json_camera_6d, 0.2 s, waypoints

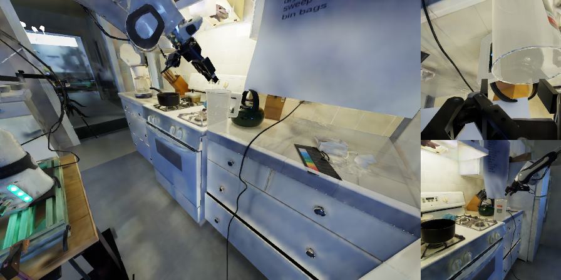R 9 -263 582, 59 52 61, -43 -44 79, 62. Camera 310, 2 -88 -48
{"arm": {"position": [0.009, -0.263, 0.582], "rotation": [-0.685, 0.728, 0.038, -0.427, -0.443, 0.789], "gripper": 0.062}}

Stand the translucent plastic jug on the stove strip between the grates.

{"arm": {"position": [0.028, -0.248, 0.589], "rotation": [-0.688, 0.724, 0.045, -0.417, -0.445, 0.792], "gripper": 0.062}}
